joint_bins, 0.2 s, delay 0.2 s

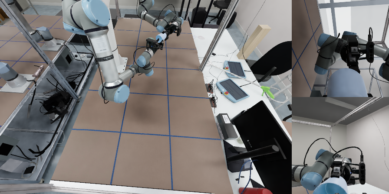R joints 32 -68 93 18 83 21, 479 -94 387, 49 87 9, 87 -49 1, 39. L joints -52 -138 -75 -62 -212 24, 503 10 367, -58 -81 -9, -5 -7 100, 64. Camera 403 -1129 998, -2 57 -82, 100 6 1

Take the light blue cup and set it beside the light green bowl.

128 128 128 128 128 128 116 129 130 125 125 133 122 70
